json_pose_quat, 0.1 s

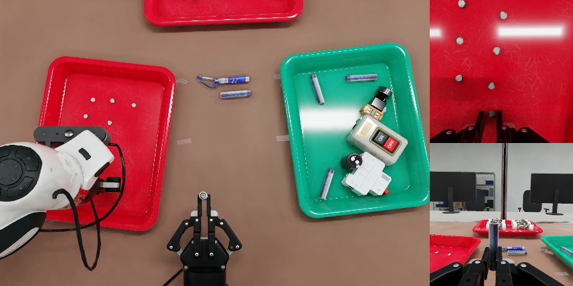R 308 15 109, 100 -1 -1, -1 -100 0, 12. L 342 233 21, 0 0 -100, -2 -100 0, 20. Camera 307 -18 865, 14 2 -99, -2 -100 -2
{"right": {"position": [0.308, 0.015, 0.109], "rotation": [0.004, 0.711, -0.001, 0.703], "gripper": 0.012}, "left": {"position": [0.342, 0.233, 0.021], "rotation": [0.001, -1.000, 0.009, 0.000], "gripper": 0.020}}

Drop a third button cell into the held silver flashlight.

{"right": {"gripper": 0.000}, "left": {"position": [0.342, 0.233, 0.018], "rotation": [0.001, -1.000, 0.008, 0.002], "gripper": 0.019}}
